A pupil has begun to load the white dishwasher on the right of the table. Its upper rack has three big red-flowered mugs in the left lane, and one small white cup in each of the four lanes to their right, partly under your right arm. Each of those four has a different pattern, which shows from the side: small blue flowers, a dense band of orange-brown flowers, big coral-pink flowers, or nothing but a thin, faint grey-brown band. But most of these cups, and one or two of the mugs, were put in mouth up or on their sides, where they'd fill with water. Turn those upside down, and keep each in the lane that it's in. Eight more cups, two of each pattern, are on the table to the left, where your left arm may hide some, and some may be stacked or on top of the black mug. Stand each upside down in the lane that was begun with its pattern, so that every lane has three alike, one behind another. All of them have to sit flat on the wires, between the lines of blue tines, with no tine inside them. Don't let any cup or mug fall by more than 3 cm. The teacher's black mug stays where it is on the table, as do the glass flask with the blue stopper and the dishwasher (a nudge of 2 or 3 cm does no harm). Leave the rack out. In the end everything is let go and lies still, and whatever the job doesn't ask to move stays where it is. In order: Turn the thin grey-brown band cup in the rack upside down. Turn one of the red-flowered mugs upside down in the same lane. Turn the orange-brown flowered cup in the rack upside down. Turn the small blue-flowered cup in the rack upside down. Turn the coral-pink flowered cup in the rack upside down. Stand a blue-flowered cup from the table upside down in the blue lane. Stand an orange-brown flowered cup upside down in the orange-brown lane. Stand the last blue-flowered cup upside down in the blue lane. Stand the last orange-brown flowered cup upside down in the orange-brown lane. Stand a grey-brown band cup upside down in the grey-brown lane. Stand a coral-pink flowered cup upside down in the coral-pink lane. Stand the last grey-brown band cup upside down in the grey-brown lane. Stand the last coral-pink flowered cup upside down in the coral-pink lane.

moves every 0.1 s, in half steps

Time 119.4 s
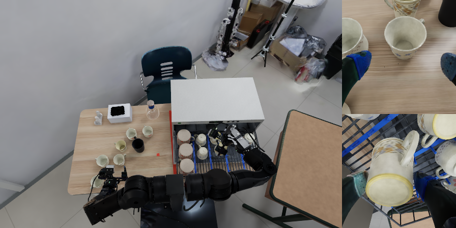C560 R566770347497600501553500585055e592710299 L413798334502548588600501497087e417725266

R502538492498492498490 L500528536504484498500
R503546490496496498490 L497528550504490500500
R498548494 L495524554
R500548496 L503520550
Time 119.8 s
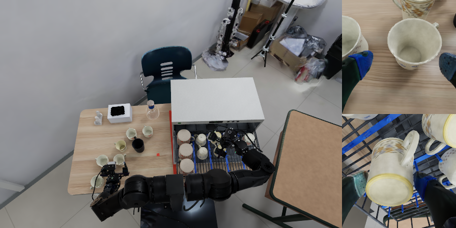C560 R566778347498600501550500586055e591712299 L411804341495547588600502504084e421733269

R500548496 L508514535500502498500
R500546496 L508510525
R502536496 L505504514
R502528498 L504502506
